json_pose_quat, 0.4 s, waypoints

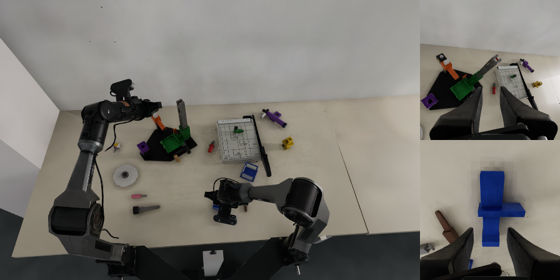R 182 -78 20, 18 -5 -98, 27 96 0, 44. L 415 167 334, 59 -43 -68, -17 -89 42, 22. Camera -130 5 992, 53 -3 -85, -6 -100 0
{"right": {"position": [0.182, -0.078, 0.020], "rotation": [0.095, 0.135, 0.986, -0.014], "gripper": 0.044}, "left": {"position": [0.415, 0.167, 0.334], "rotation": [0.233, 0.916, -0.011, 0.328], "gripper": 0.022}}

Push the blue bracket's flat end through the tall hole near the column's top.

{"right": {"position": [0.191, -0.082, -0.021], "rotation": [0.100, 0.139, 0.985, -0.013]}, "left": {"rotation": [0.233, 0.916, -0.010, 0.327], "gripper": 0.023}}
